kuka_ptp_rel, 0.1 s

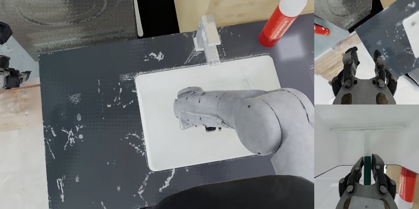R joints 9 -101 -78 -68 11 -17 74, 403 -293 -46, 2 -82 -57, 100 1 2, 22. L joints 12 -25 -27 -90 6 -8 -68, 528 331 199, 43 -26 -86, -50 -87 1, 44. Camera 188 41 928, 27 -4 -96, -16 -99 0

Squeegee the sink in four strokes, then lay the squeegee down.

R: PTP_REL {A1 -0.08, A2 -0.75, A3 0.72, A4 0.54, A5 0.66, A6 0.06, A7 0.51}
R: GRIP(0.0)
L: GRIP(44.8)
